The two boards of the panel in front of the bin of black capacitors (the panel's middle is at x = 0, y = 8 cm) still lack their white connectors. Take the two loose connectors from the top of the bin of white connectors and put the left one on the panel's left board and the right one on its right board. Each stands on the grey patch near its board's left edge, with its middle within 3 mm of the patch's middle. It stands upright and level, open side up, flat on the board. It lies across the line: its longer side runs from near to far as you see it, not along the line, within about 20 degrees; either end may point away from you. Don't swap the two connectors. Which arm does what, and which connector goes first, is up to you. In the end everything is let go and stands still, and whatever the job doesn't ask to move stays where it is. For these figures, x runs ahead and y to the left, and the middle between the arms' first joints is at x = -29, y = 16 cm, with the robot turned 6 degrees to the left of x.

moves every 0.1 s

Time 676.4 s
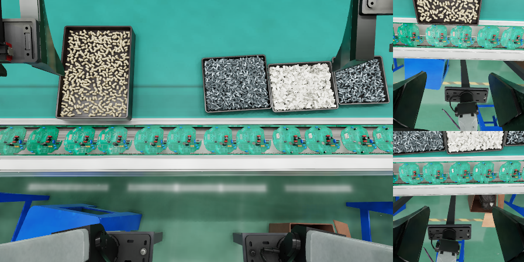C565 R565560309500588548600499501087 L436561305499590544600501501087

R501505504499496499460
R503509507499491498460
R506521516498484497460
R509529524497478497471
R506523521498482498477
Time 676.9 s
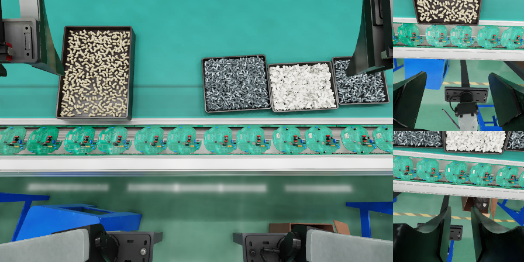C565 R567567312497590543599497514023 L436561305499590544600501501087

R506523524500480497492
R506524525501478497500
R505519521501481498500
R507524525500480498500
R507527526500478497500
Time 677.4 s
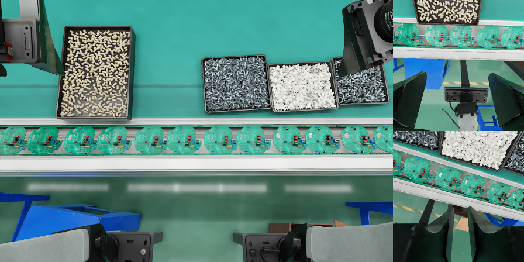C565 R570576320491591539593494535019 L436561305499590544600501501087

R505522521500481498500
R506526522499480498500
R507527524499478498500
R506522520500481499500
R506525522499480499500
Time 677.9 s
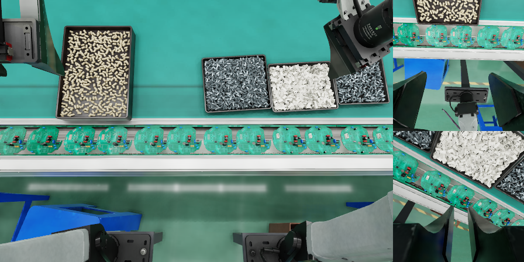C565 R573587327486593533583493556019 L436561305499590544600501501087

R507526524500478498500
R505520520500482499500
R506522522500480498500
R507522524501478498500
R506515521502481498500
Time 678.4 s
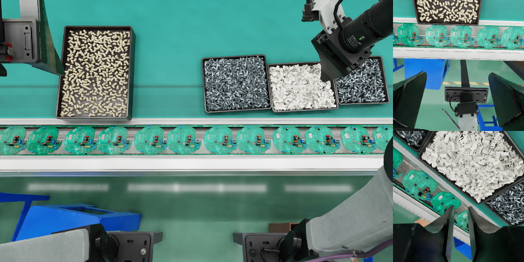C565 R576599334482595525567493574019 L436561305499590544600501501087

R505522519501481499500
R504522516500481499500
R504521516500482499500
R502521512500483499500
R501518509500484499500
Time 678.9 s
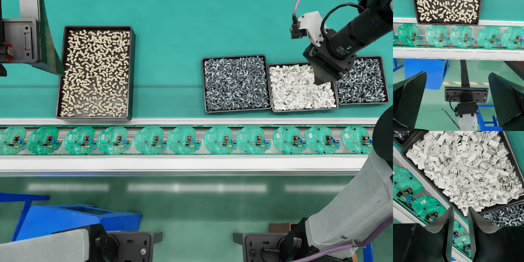C565 R578608339480596520550493586019 L436562305499590544600501501087

R500514506500485499500
R499516503499487500500
R498516501498489500500
R497514499498492501500
R496514497497493501500
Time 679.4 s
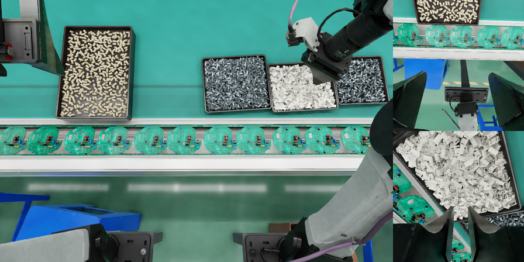C565 R579611341480596519539490592019 L436562305499590544600501501087

R497515496496493501500
R496517496496492501500
R497517495495492501500
R497514494496494501500
R497510495496496501500
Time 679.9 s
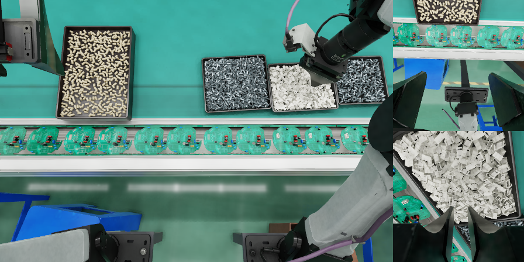C565 R579614341480596517532490594019 L436562305499590544600501501087

R497508495497498501500
R497507495497498501500
R497507495496498501500
R497506494496499502500
R497506494496499502500
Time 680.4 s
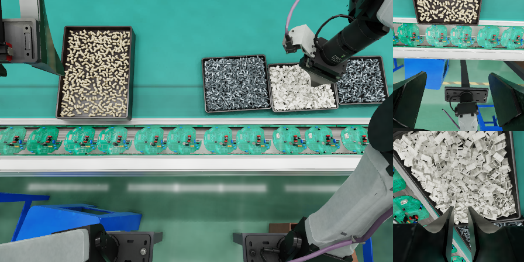C565 R579615341480596517531490594019 L436562305499590544600501501087

R497506494496499502500
R497506494496499502500
R497506494496499502500
R496506494496499502500
R496505494496499501500
R497503495497499501500
R497502494
R497502494
R497502494
R497502494
R497502494
R497501494
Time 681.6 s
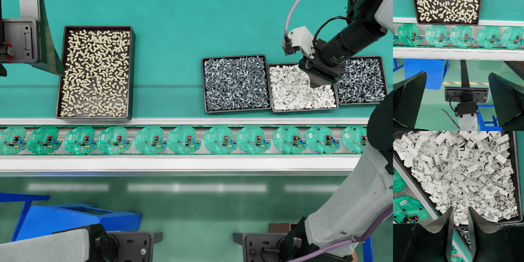C565 R579616341480597516531491595019 L436562305499590544600501501087

R497501495
R498501496
R498501497
R498501498
R498501498
R498501498
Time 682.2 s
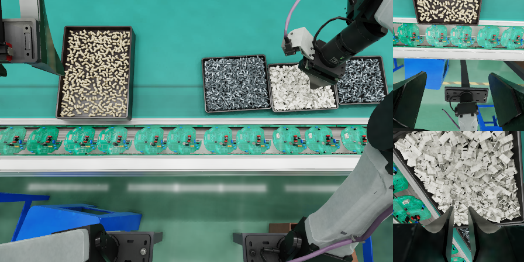C565 R579616340479597515531492595019 L436562305499590544600501501087

R499504498
R501507497498500501500
R502508497
R502509497498501501500
R502510497497501501500
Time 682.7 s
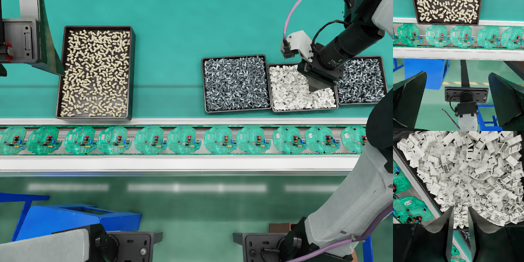C565 R578618339479597512530495595019 L436562305499590544600501501087

R502509498
R503509497498501501500
R503508497498502501500
R504508497
R504508498498502501500
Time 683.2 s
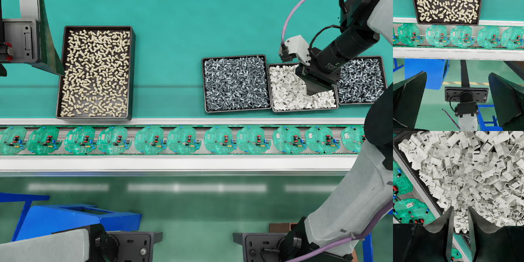C565 R578621338478597509531498595019 L436562305499590544600501501087

R504508498
R504508499498502500500
R504507500
R504507500498502500500
R504507500
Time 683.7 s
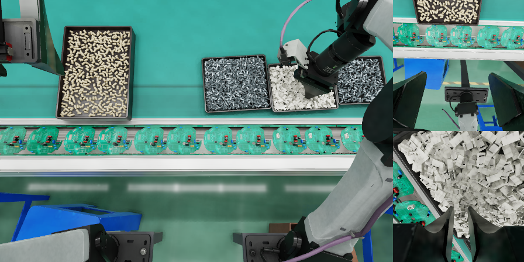C565 R578623337477597507531501595019 L436562305499590544600501501087

R500500500500500500500
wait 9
R500499500500500500494
R500499500500500500494
R500498500500500500490
R500498500501500500492
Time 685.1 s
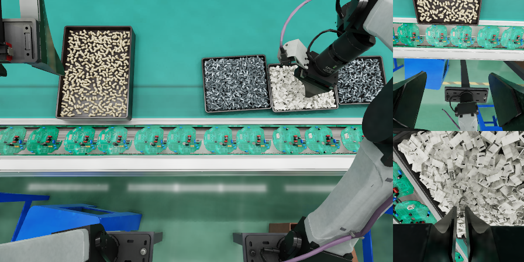C565 R578623337477597507531501595008 L436562305499590544600501501087

R500497500501500500494
R500497501
R500494501
R500492501502500499500
R498479500502500499504
R496466499
R485462494502505500500
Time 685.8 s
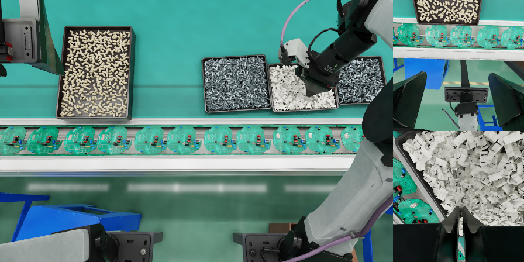C565 R578622337477597506531502595004 L436562305499590544600501501087

R475461491504510500500
R464469486504517500500
R458474484505522501500
R459481489506527500500
R463486494508530500500
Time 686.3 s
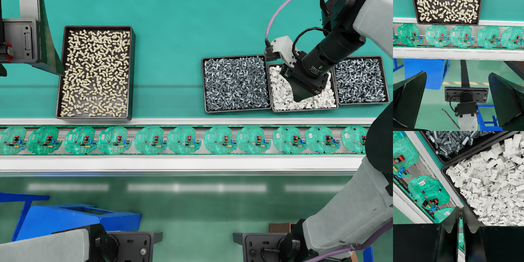C565 R563617328476597506548506588004 L436562305499590544600501501087

R464488497509531500500
R465488497510532499500
R466487499510532499500
R466487500511533499500
R467488501511533499500
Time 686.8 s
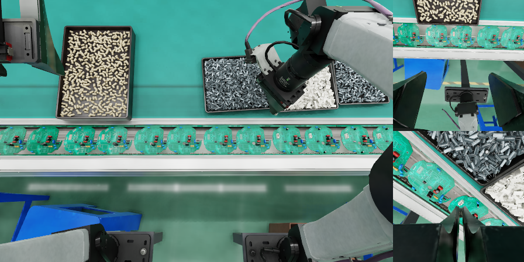C565 R548618320479597512573507568004 L436562305499590544600501501087

R466489500511534499500
R467493502511534499500
R468497502511534500500
R474505505511534500500
R480509508512532500500
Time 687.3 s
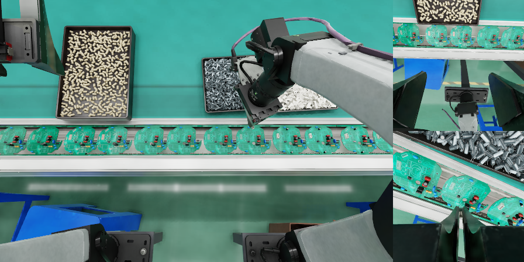C565 R535623314487598516592506539004 L436562305499590544600501501087

R487505513513527500500
R493503518514523500500
R496501521514520500500
R497501521513518500500
R497500519512515500500
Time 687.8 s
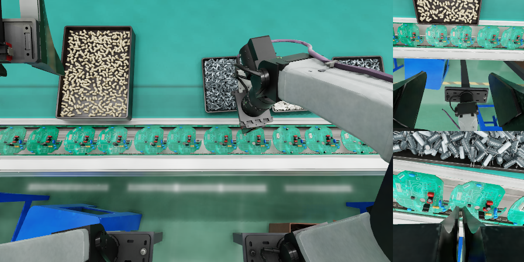C565 R533630313492597521598504517004 L436562305499590544600501501087

R497500518512513500500
R498499517510510500500
R498499517510509500500
R499499517510509499500
R499502515509509499500
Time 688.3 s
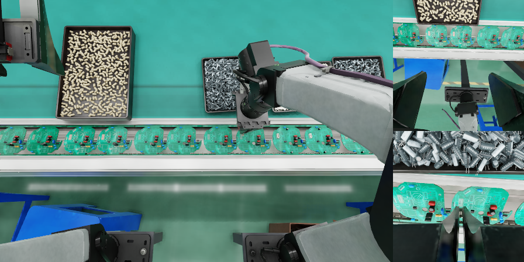C565 R532632314494597525600505507004 L436562305499590544600501501087

R500503514508509499500
R499500515508507499500
R499498515508505498500
R499497514508504498500
R500496513507503498500
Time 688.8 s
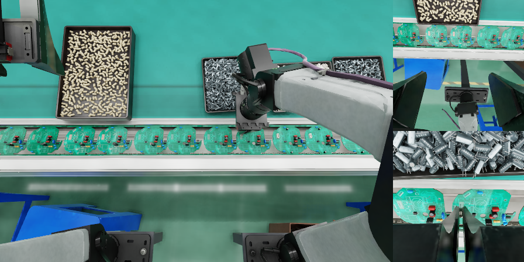C565 R532633314495596526600505502004 L436562305499590544600501501087

R500496513507503498500
R500496513507502498500
R500496513507502498500
R500496513507502498500
R500496513507502498500
R500496513507502498500
R500496511506502499500
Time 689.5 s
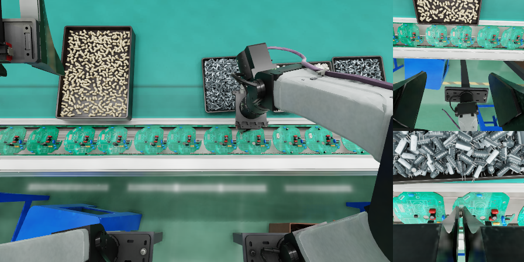C565 R532633316496596529600504502004 L436562305499590544600501501087

R500497508504502499500
R500498504
R500498503
R500498502
R500498502
R499498502
R500498502
R499498502
R499498502
R499498502
R500498502
R500498502
R500498502
R500498502
R500500500
R499502497499499500500
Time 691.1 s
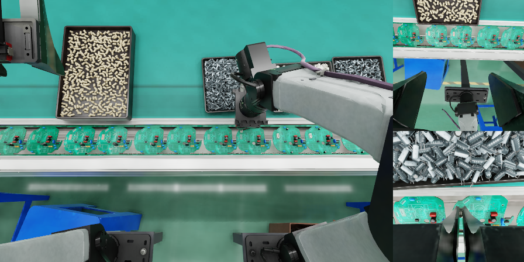C565 R532633317497595531600503500004 L436562305499590544600501501087

R500503496
R500504494498499499500
R500506492497500499500
R500505493
R500504495
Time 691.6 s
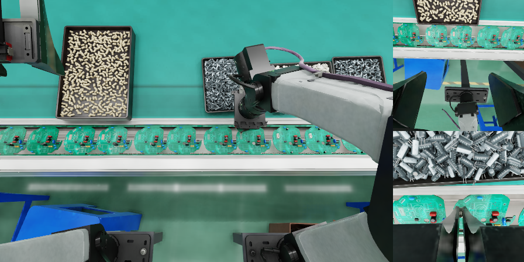C565 R532634316497595530600503500004 L436562305499590544600501501087

R501504495
R501504496
R501503496
R501503496
R501503496
R501503496
R501503496
R501503496
R501503496
R501503496
R501502496
R501501497
R500501497
R500501497
R501501497
R501501497
R501501497
R501500498
R501500498
R501500498
R501500498
R501500498
R501500498
R501501497
R502502495
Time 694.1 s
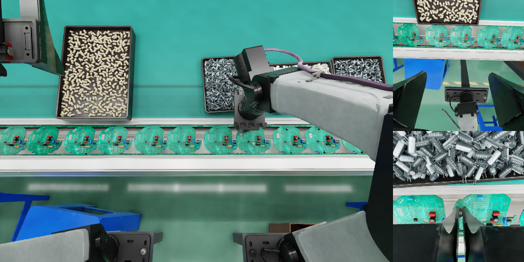C565 R532635315498596529600502500004 L436562305499590544600501501087

R502503495498500500500
R502503496
R501502499499500500500
R501503498498500500500
R501505498
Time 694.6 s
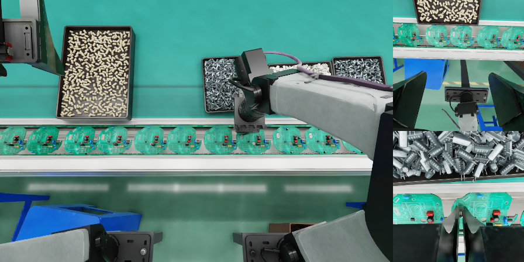C565 R532636314498596527600502500004 L436562305499590544600501501087

R501505498498500500500
R501504498498500500500
R501504498
R501505497497500499500
R500500500500500500500
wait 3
R500500500500500500515
R500499500500500500515
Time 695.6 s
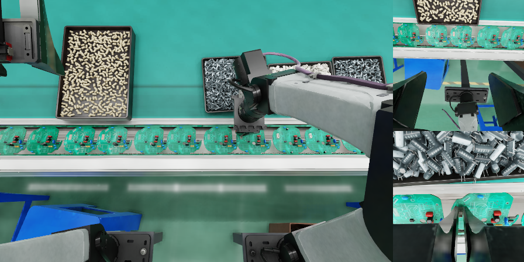C565 R532636314499596527600502500012 L436562305499590544600501501087

R500499500500500500512
R500498501
R500498501
R500498501501500500500
R499491503503500501500
R499484505506500502500
R499472505506495501500
R499461505505491501500
R499452506505483500500
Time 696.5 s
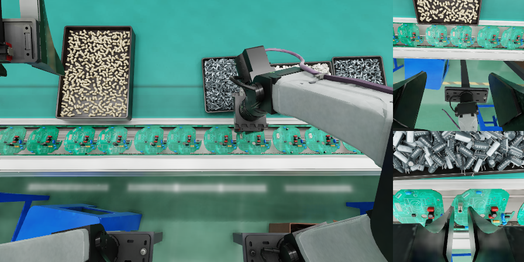C565 R533632314498596529600501503018 L436562305499590544600501501087

R499448507504476499500
R502448508503472499500
R506450507502469500500
R512456510501468500500
R518461512500468500500
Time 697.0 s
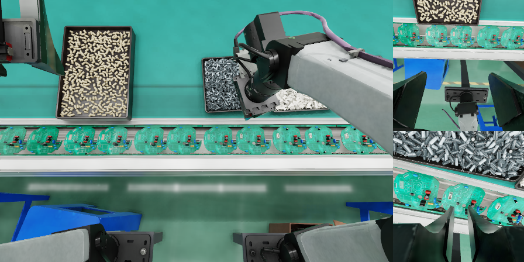C565 R535617319494595529594496533018 L436561305499590544600501501087

R521468516500467500500
R522477518500466500500
R523488518498465500500
R524493518498465500500
R523492520499464501500
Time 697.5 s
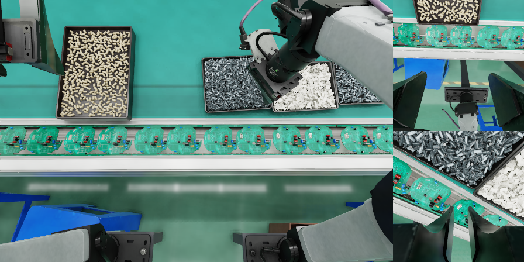C565 R547612327488596525578494563018 L436561305499590544600501501087

R523490521500464501500
R522489522501464502500
R522490521500465502500
R521493520500465502500
R519495518500467502500
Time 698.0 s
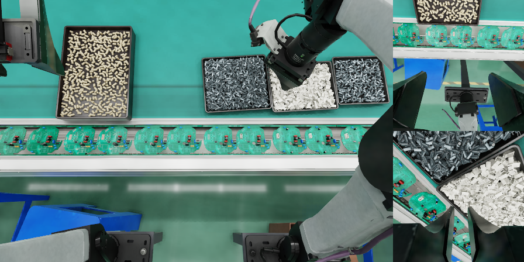C565 R558611337484597518550492587018 L436561305499590544600501501087

R513496511500474503500
R509498508500477503500
R506500506500480504500
R505502507500482504500
R504502506500484504500
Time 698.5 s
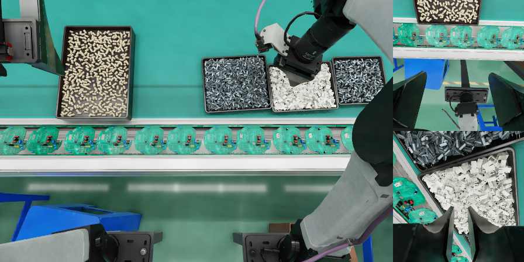C565 R564613340482598513528493596018 L436561305499590544600501501087

R503501505500486504500
R500501504501488505500
R498502502501489505500
R497503501500490505500
R496504500500491505500
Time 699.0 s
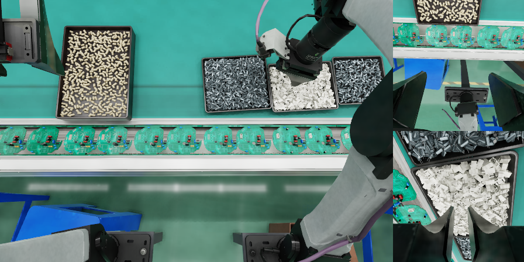C565 R565615341482598511515492598018 L436561305499590544600501501087

R496504500500493505500
R496502499500495505500
R496501499500497506500
R496501499499498506500
R496501498499498506500
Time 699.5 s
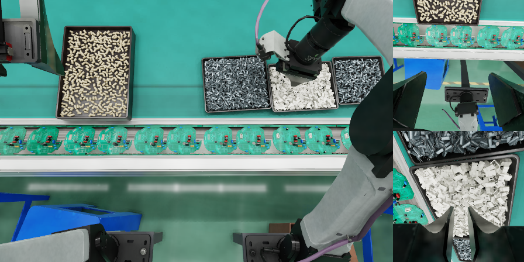C565 R565615342482598510512492599018 L436561305499590544600501501087

R496501498499499506500
R496500498500499506500
R496500498500499506500
R496500498499499506500
R496500498500499506500
R496500498500499506500
R496500498499499506500
R496500499500499506500
R496500498500499506500
R496500498500499506500
R496500498500499506500
R496500499500499506500
R496500498500499506500
R497500498499499505500
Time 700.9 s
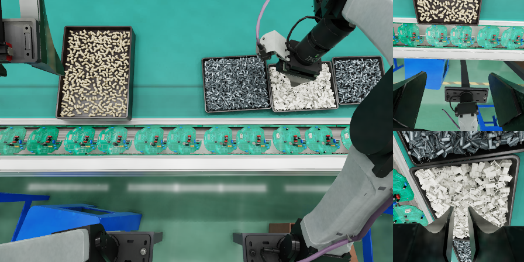C565 R565615342480597510512492599018 L436561305499590544600501501087

R496500498499499504500
R496500498499499504500
R497500498499499504500
R497500498499499504500
R497500498499499504500
R497500498499499504500
R497503498499499503500
R499506496498500502500
R500508496497501501500
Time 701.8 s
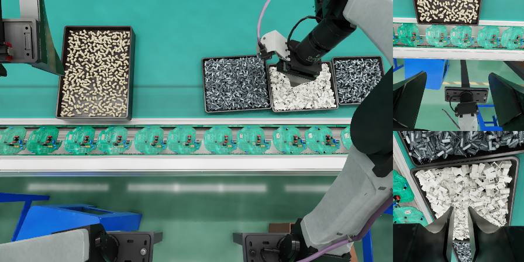C565 R565616342479597510512492599018 L436561305499590544600501501087

R500510495496501501500
R500511495496501501500
R501512494496501501500
R500510493496501501500
R501511494496501501500
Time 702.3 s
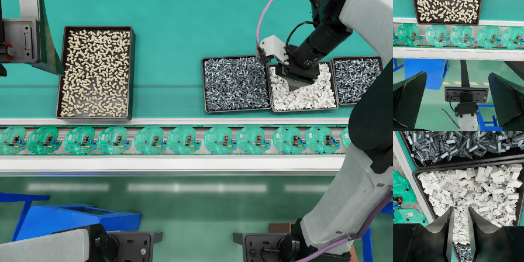C565 R565619340478597507512496599018 L436561305499590544600501501087

R500511494496501501500
R500511494496501501500
R500510494496501501500
R500509495497501501500
R500509495497501501500
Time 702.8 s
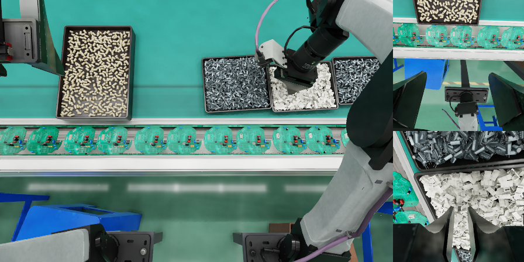C565 R565622339478597503512499599018 L436561305499590544600501501087

R500509496497501501500
R500509497497501501500
R500510497497501501500
R500500500500500500500
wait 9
R500500500500500500494
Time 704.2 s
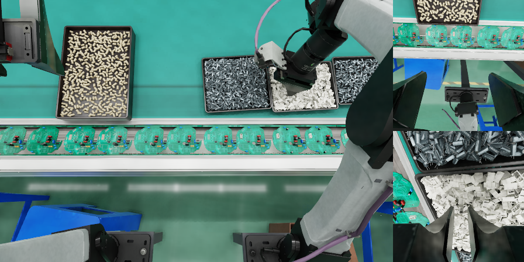C565 R565623339477597502512500599018 L436561305499590544600501501087

R500500500500500500494
R500500500500500500490
R500500500500500500492
R500500499500500500494
R500500500500500500495
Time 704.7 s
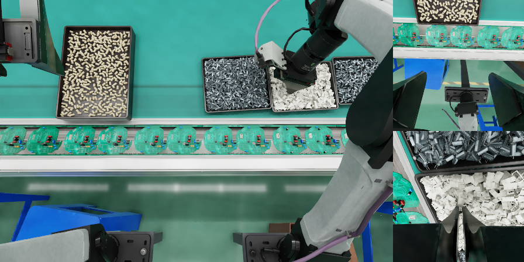C565 R565623339477597502512500599004 L436561305499590544600501501087

R500498500
R500495500501500500500
R497482499501500500504
R495469498
R483464494501505500500
R472465490502509500500
R460473483502517501500
R454477480503523502500
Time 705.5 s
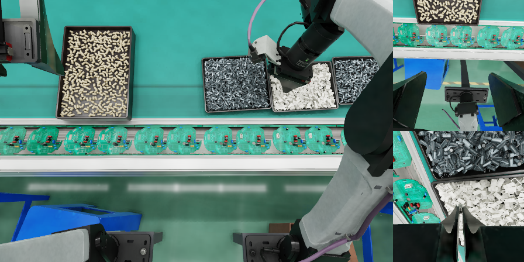C565 R557617335477597501520503598004 L436561305499590544600501501087

R455482484504528502500
R458486491506531502500
R458488494507532501500
R458489494507533501500
R459487496508534500500
